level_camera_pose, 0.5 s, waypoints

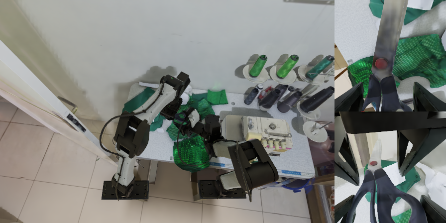R 62 829 394, -75 27 60, 63 0 78, 74. L 18 821 414, -2 100 2, 42 -1 91, 59. Camera 1048, 0 89 46, 100 0 0
R515707348425527560563500578074 L504705354498600502542499591059

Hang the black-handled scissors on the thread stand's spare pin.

R528702346445531577581498558059 L488691341498600502542499591095
